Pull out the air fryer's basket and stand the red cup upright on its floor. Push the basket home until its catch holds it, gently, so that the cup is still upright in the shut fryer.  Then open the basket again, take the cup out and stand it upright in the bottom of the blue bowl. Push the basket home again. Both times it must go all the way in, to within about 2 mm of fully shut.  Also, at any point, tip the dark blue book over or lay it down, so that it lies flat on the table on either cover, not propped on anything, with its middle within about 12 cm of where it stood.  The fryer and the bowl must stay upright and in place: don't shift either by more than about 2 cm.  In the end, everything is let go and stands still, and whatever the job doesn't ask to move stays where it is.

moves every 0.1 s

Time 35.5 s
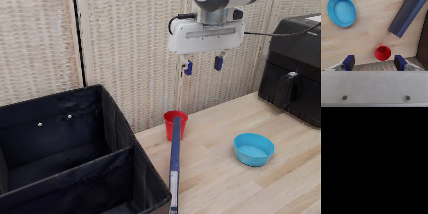C530 R529570425498600502592501540081e592464336

R495504493500508500460
R489508486500516500460
R484512479500522500460
R480513476500525500460
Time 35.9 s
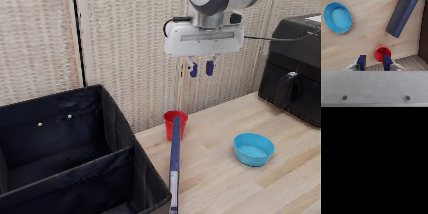C530 R527572422499600501597500526025e591464336

R480514476500526501466
R480514477500527501483
R481514477500527502500
R480514477500527502500
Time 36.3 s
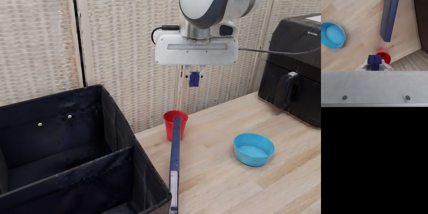C530 R521576415501600502600499500000e590464335

R480514476499527502500
R480513476499527502500
R480513476499528502500
R480514477500528502500
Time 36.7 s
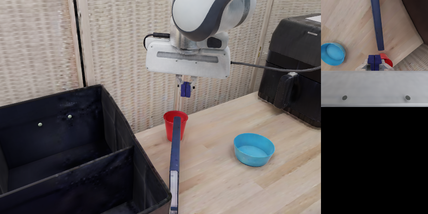C530 R517580409501600501597499476000e588464335

R480514477500528502500
R480514476499527502500
R480514476499527502500
R480514476499527502500
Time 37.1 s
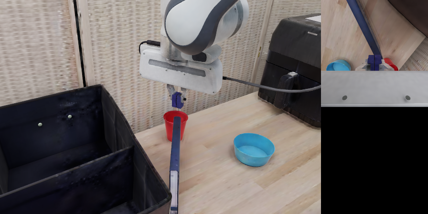C530 R511584401501600501586500448000e585465336

R480514476499528502500
R480514476499528501500
R481513477499526501500
R482512480499523502500
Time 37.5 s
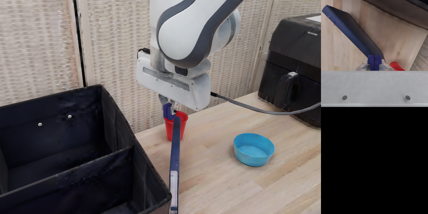C530 R506588395502600501571499429000e583465337

R485510484499520502500
R489507490499514502500
R491506491499512502500
R491504492500510502500
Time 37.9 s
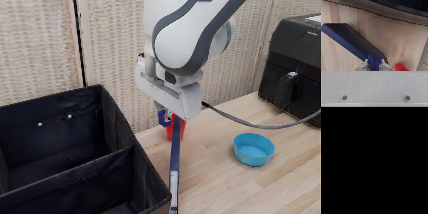C530 R503590391501600500558500419000e581465338

R491504491500510501500
R491504490500510501500
R491505491499510501500
R491505492500510501500
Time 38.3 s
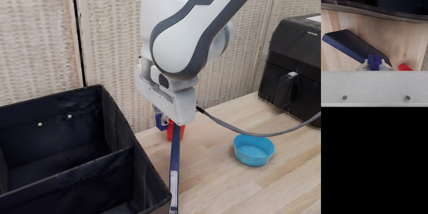C530 R501591388501600500551499414000e580466338

R492504494500508501500
R493503496500505501500
R494501498500503501500
R495500499
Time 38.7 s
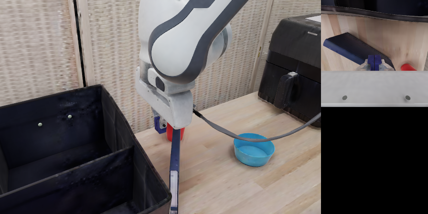C530 R501592387501600500547499412000e579466339

R495500499
R495500499
R495500499
R495500499
R495500499
R496500499
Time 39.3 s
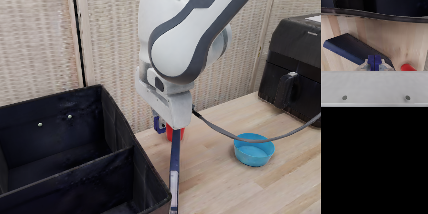C530 R500592387501600500546500411000e579466339

R497500500
R498500500
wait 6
R499514501
R499528501
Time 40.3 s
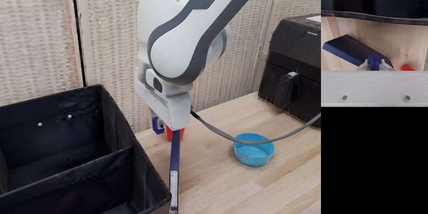C530 R499593387500600500545500411000e578466340

R505535500
R513538500
R523527500
R531515501
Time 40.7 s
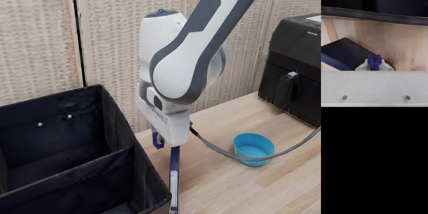C530 R499603386499600498545498411000e574468346

R528504503
R529498503503498500500
R529494503503497500500
R530492502503497500500
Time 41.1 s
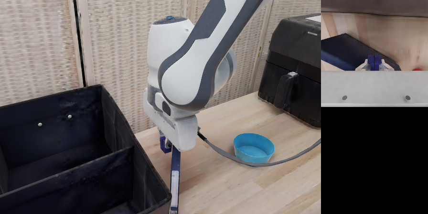C530 R504606386500600498544498410000e574468346

R527491501503497500500
R525491501502498500500
R524491500
R524492501
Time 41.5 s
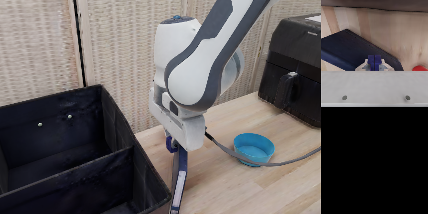C530 R508605386501600498544498410000e576467344

R525493501
R525493501502498501500
R523493501502498501500
R520492501503498501500
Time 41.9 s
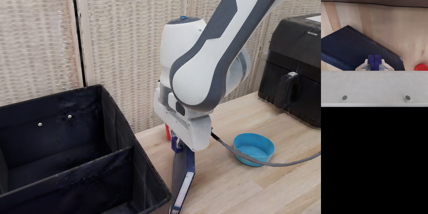C530 R511606386500600498545498411000e577467343

R517492501503498500500
R515492501
R514492501
R513493501
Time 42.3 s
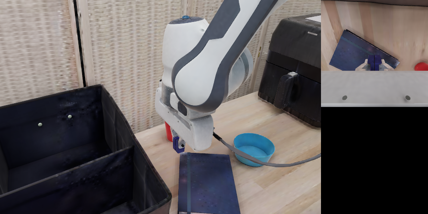C530 R512605386500600498545498410000e578466342

R513493501
R513493501
R513493501
R513493501
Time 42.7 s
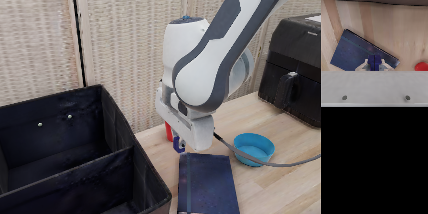C530 R512605385500600498545498411000e578466342

R512493501
R510494501
R506496501
R502498501
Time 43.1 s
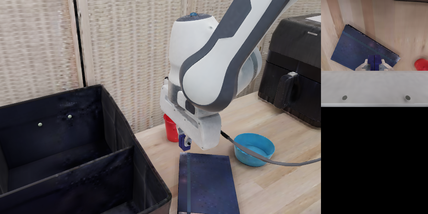C530 R515603386500600500546500411000e581466339

hold
R498501501
R498502501
R498502501
R498502501
R498502501
R498502501
R498502501
R498502501
R508501512499500499540
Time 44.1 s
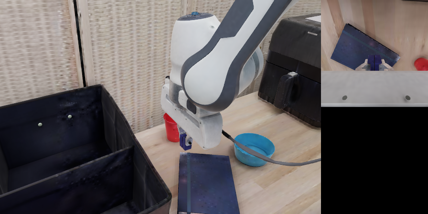C530 R516603386500600501546501411006e581465338

R518499522500500499540
R519499522500500498540
R525498526500500497537
R528497527501499497523
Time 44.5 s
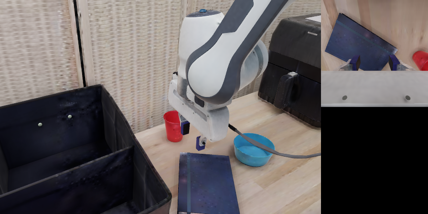C530 R522603393501600501546500411062e582465340

R532496530501499496509
R527496524501499496500
R528494525502499496500
R529493526502499496500
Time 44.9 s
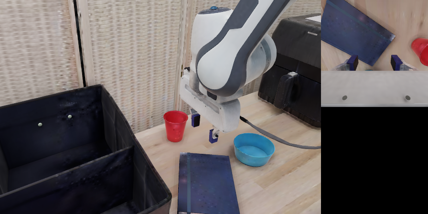C530 R530603401503600502546500411067e583465341

R532492530502499496500
R527493525501499496500
R528493527501499496500
R528492529501499496500
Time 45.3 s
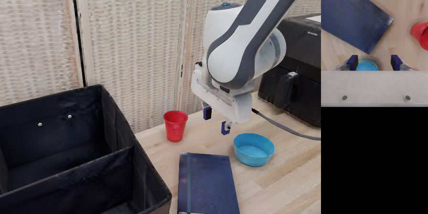C530 R539602409505600503547500411067e585465342

R530492533502499496500
R524493528501499496500
R525493529501499496500
R526494530501499496500
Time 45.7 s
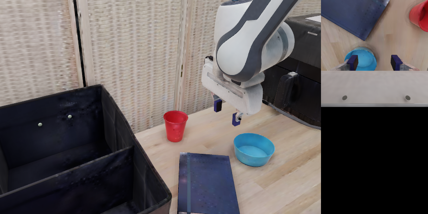C530 R547601416507600505547501412067e587465343

R530494534501499496500
R524496529501499496500
R525497530500499496500
R526499532500499496500
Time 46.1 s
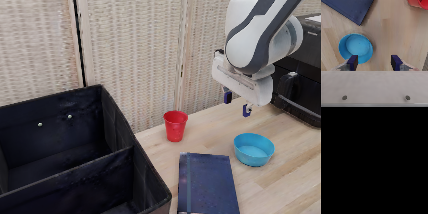C530 R556598425509599507547502412067e588465344

R529500536500499495500
R524502531500499496500
R524503533499499495500
R525503535499499495500
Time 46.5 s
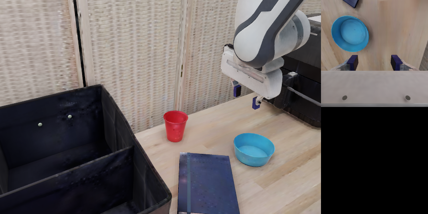C530 R564597432511599509548502412067e589465346

R529503539499499495500
R524503533499499496500
R525504534500499496500
R526504535500499495500
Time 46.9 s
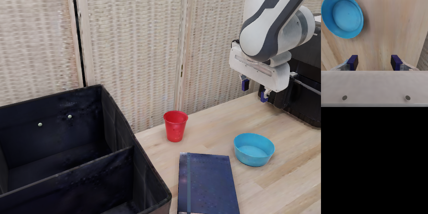C530 R573595442514599510548502412067e590466351

R529503539500499495500
R524504533500499496500
R526504535499499496500
R527504536499499495500
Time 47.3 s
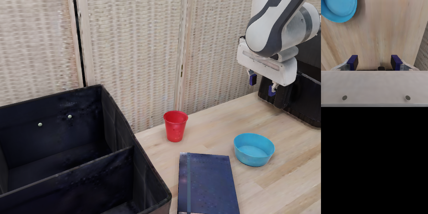C530 R582594450516598512549502413067e590467355

R529503538500499495500
R524504534500499495500
R522505531499499495500
R518505528499499496500
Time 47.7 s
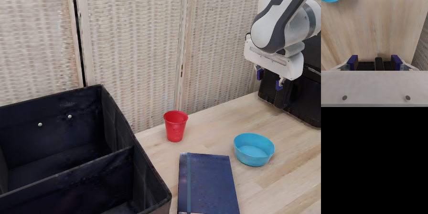C530 R589594458518597513549502413067e591469360

R516505525499499496500
R514505523499499496500
R512505520499500496500
R510505517499500497500
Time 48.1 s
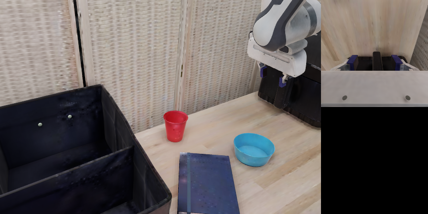C530 R594593463520597514549502413067e591470363

R509505516499499497500
R508505515499499497500
R508505514499499497500
R508506514498500497500
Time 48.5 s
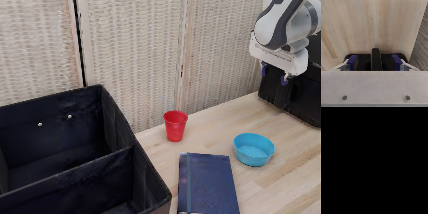C530 R596593465520597514550502413067e591470364

R506506512498500497500
R504506511498500497500
R502506509
R501506508
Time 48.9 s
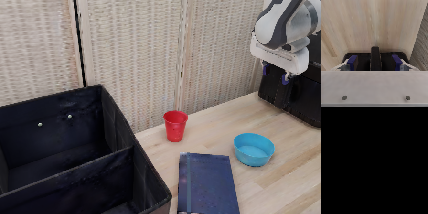C530 R597593466521597514549502413067e591471365

R501506507
R501506507
R501506506
R501506506
R500506506
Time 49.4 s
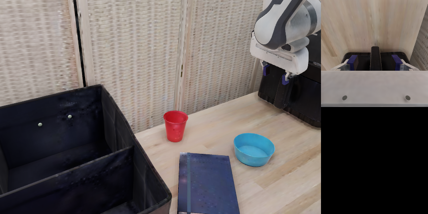C530 R597593467521597513549501413067e591471366

R500505505
R500504505
R500503505
R500503504
R500503504
R500503504
R500503504
R500503504
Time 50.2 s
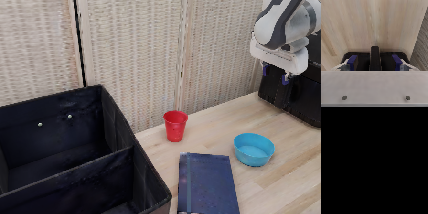C530 R597594467522597513550500413067e591471367

R499503504
R499503503
R498502501
R498501500
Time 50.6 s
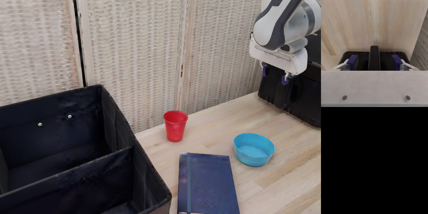C530 R598595468523597512550499414067e591472368

R498500499
R498499499
R498499499
R498498498
R498499498
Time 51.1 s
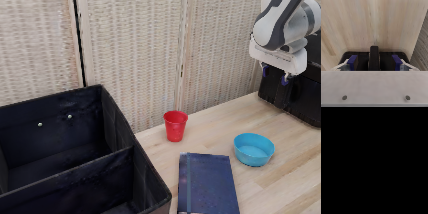C530 R598595469523597512550499413067e591472368

R498499498
R498499498
R498499498
R507505503501500499500
R516511508502500498500
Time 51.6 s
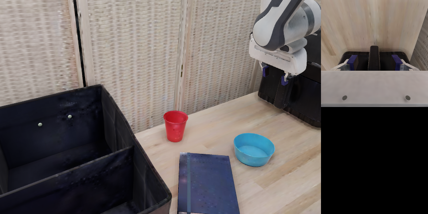C530 R598595469524596512550499413067e591473369

R524517512503500497500
R527520516504500497500
R525519516504500497500
R520517515503500498500
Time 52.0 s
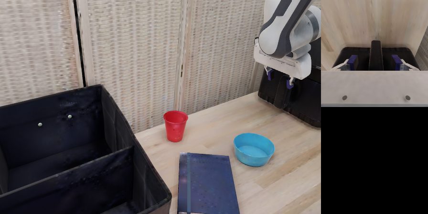C530 R605600471528595514550498413067e591475373

R516513513
R513510512
R511506509
R510505508
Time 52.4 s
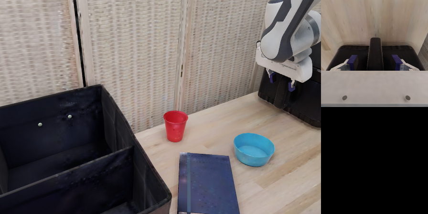C530 R607603473529595514549498413067e591477377

R510505507
R511506507
R512506508
R511506507
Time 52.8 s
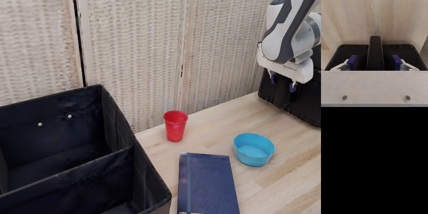C530 R609604474529595514548498412067e591478378

R509504506
R506503505
R505501504502497500500
R504500504502497500500
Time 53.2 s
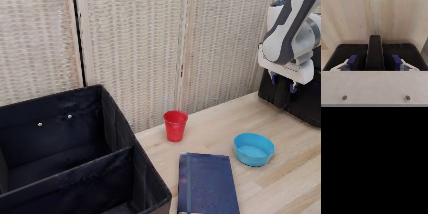C530 R610605475529595514548498412067e592479379

R504500503
R504500503
R504500502
R504500502
R504501502
R504501502
R504501502
R504501502
R503500502
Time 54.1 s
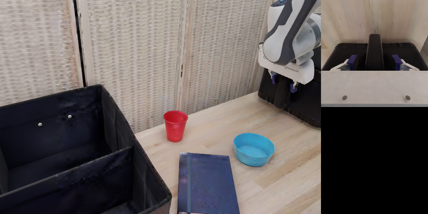C530 R610605475529595515549499413067e592479379

R503501501
hold
hold
R500500500500499501460
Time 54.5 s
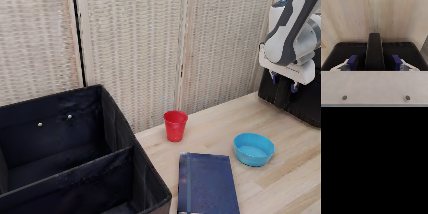C530 R611605476529594516549500413067e592479380

R500500500500499501460
R500500499500499501460
R500500499500500501466
R500500499500500501467
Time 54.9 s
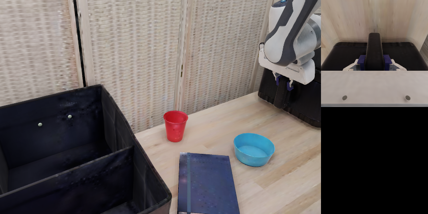C530 R611605476529594516550500413033e592479380

R500500499500500501467
R500500499500500501467
R497499497
R493499495
R493499495
R493499495
R493499495
R493499495
R493499495
R493499495
R493499495
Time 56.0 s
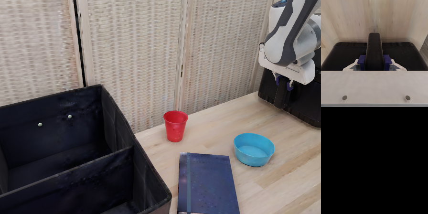C530 R611605476529594516550500413033e592479380

R493499495
R493499495
R494499495
R492499492
R490499489
R488499487
R487498486
R486498486
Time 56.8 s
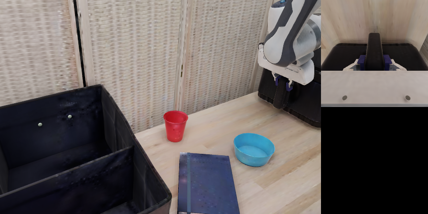C530 R609605475528594517550500414033e591478379

R487498486
R492498490
R496498492
R497497493
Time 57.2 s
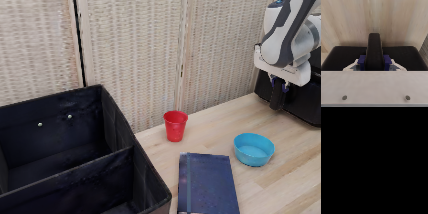C530 R606605473528595516551500414033e590477377

R497497493
R494497492
R490497491
R488497490
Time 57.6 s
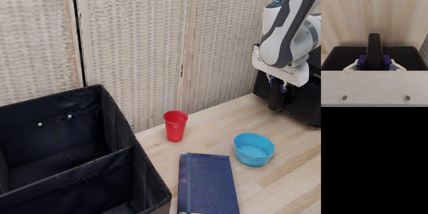C530 R603605471527595516551500414033e589477377

R487496490500502499490
R485496489
R485496489
R483495487
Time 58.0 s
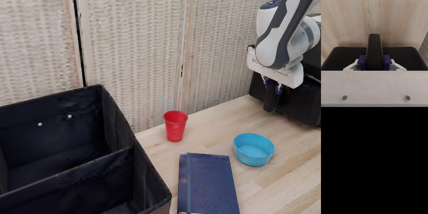C530 R599605469527595516551500414033e588476376

R481495486
R480494485501502498490
R479493485
R480492486
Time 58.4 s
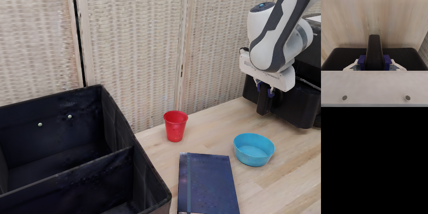C530 R590607465528595516551500414033e586476374

R482491487
R484491488
R485491489501502498490
R487495491503502495490
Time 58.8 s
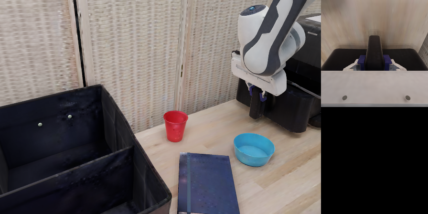C530 R584608461527595516551500414033e584475372

R490497493504502492490
R494498496505501491490
R500498502505501491490
R506498508505501492490
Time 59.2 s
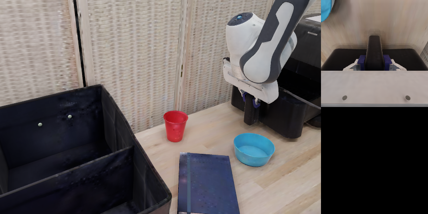C530 R577611456532593519551500414033e581475371

R509497512505502492490
R510497513505502492490
R510498514505502492490
R509498514505502492490e485506503
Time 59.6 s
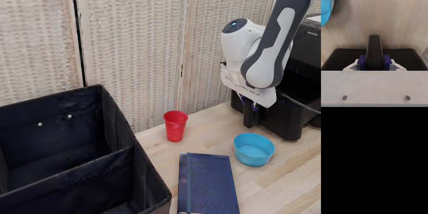C530 R576613454536591521552500414033e579476372

R510496515504502493490e485505502
R510496515504502494490
R510496515503502495490
R510496515502502496490
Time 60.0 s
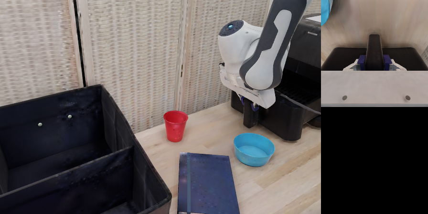C530 R576613454539589523551500414033e575476372

R510496515502502497490
R510496515502502497490
R510496515502502497490
R510496515502502497490
R510496515502502497490
R510496515502502497490
R509496514502501497490
